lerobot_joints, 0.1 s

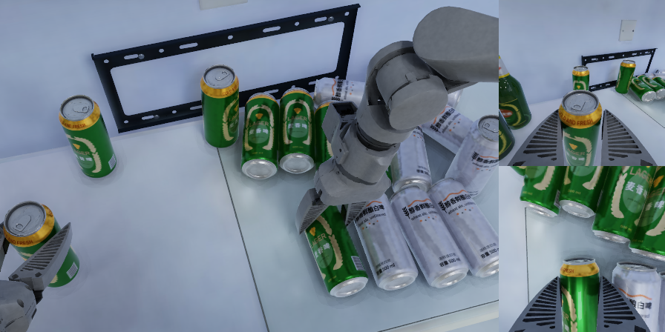R joints 13 -28 -121 -84 152 -47 -35, 475 -42 39, -1 17 -98, 34 -93 -17, 70. L joints 151 4 -33 -153 -27 23 -12, 355 366 155, 91 0 -40, 0 -100 0, 74. Camera 24 36 826, 57 6 -82, 10 -100 0
{"right_j1.pos": 12.8, "right_j2.pos": -27.8, "right_j3.pos": -121.4, "right_j4.pos": -83.9, "right_j5.pos": 152.0, "right_j6.pos": -46.9, "right_j7.pos": -34.6, "right_grip.pos": 58, "left_j1.pos": 151.4, "left_j2.pos": 3.6, "left_j3.pos": -33.2, "left_j4.pos": -152.6, "left_j5.pos": -26.8, "left_j6.pos": 23.1, "left_j7.pos": -12.3, "left_grip.pos": 62}

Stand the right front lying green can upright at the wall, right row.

{"right_j1.pos": 15.4, "right_j2.pos": -35.8, "right_j3.pos": -121.2, "right_j4.pos": -98.1, "right_j5.pos": 147.7, "right_j6.pos": -37.8, "right_j7.pos": -36.1, "right_grip.pos": 24, "left_j1.pos": 151.4, "left_j2.pos": 3.6, "left_j3.pos": -33.2, "left_j4.pos": -152.6, "left_j5.pos": -26.8, "left_j6.pos": 23.1, "left_j7.pos": -12.3, "left_grip.pos": 28}
